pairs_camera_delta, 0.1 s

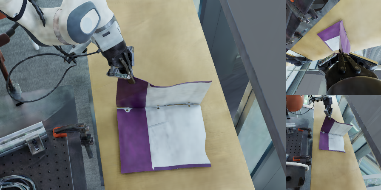R -35 -46 1235, 39 70 60, 39 -72 58, 2. Camera 1258, 0 -52 -86

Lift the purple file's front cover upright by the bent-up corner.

position x=-1 y=-17 z=+3 rotation rx=-2.6 ry=+0.3 rz=-2.4 grip=-2
